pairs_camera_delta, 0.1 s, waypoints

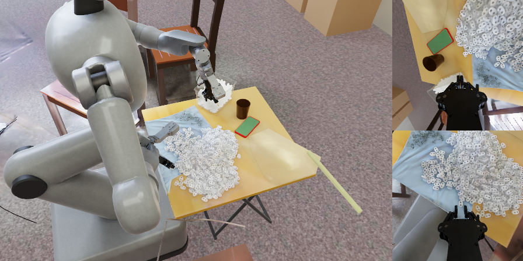R -107 127 1270, 35 30 89, 76 46 -45, 18. L 84 -131 1411, 29 66 69, -90 44 -5, 1. Camera 1052, 0 -70 -72

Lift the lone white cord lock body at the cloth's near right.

R: position x=+0 y=+0 z=+1 rotation rx=-0.4 ry=-0.6 rz=-0.2 grip=-1 | L: position x=+55 y=-8 z=+3 rotation rx=+14.8 ry=+6.6 rz=+4.7 grip=+1
